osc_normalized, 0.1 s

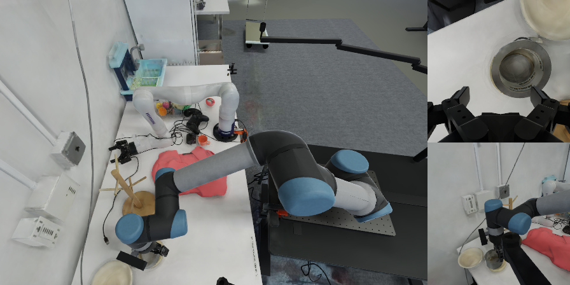R 769 242 117, 0 0 -100, 93 -36 0, 85. Camera 538 414 1010, -2 -61 -80, -100 3 0

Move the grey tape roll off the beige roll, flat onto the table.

[0.000, -0.002, 0.002, 0.000, 0.000, 0.000, -1.00]
